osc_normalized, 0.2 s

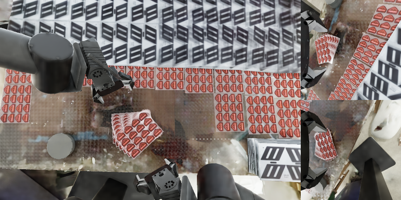R 152 -115 132, 1 28 -96, -74 65 18, 98. L 339 92 131, -18 -21 -96, 74 -67 1, 98. Camera 279 -51 756, 14 4 -99, 37 -93 1

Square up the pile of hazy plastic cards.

[0.011, 0.045, -0.213, -0.218, 0.007, -0.034, -0.36, 0.002, -0.029, -0.217, 0.167, -0.155, -0.020, -0.37]
